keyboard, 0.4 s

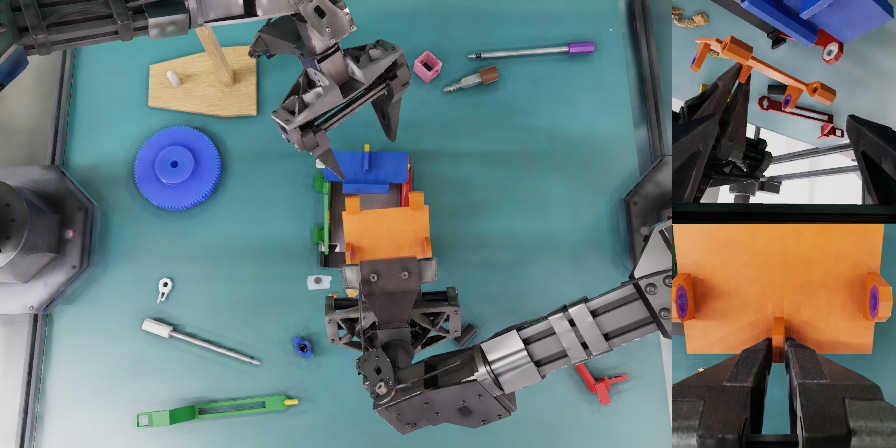R 34 734 100, -1 72 70, 100 -5 6, 6. L 2 640 233, 29 81 -50, 78 10 62, 70. Camera 792, -4 97 22, 100 5 0

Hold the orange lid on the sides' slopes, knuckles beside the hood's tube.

R> a25 f10 w14 i4 e4 j1 x6 L> a1 r3 s3 k5 q9 j1
